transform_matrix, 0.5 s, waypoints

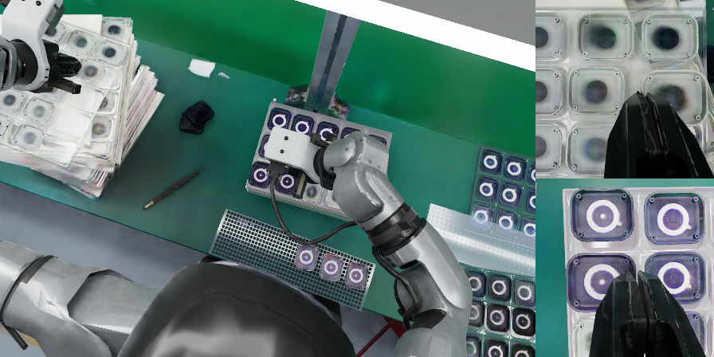R 266 54 66, -6 46 -88, 99 14 0, 3. L 240 386 195, 48 4 -88, 9 -100 1, 1. Camera 102 20 720, 20 9 -98, 43 -90 0
right matrix: -0.128 0.990 -0.063 0.266 0.874 0.143 0.464 0.054 0.469 0.004 -0.883 0.066; gripper: 0.003
left matrix: 0.871 0.095 0.481 0.240 0.086 -0.995 0.040 0.386 0.483 0.006 -0.876 0.195; gripper: 0.001

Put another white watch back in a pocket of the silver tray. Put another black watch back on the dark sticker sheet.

right matrix: -0.128 0.989 -0.077 0.258 0.866 0.149 0.477 0.052 0.483 -0.005 -0.875 0.077; gripper: 0.000
left matrix: 0.768 -0.137 0.625 0.240 -0.107 -0.991 -0.085 0.364 0.631 -0.001 -0.776 0.204; gripper: 0.000
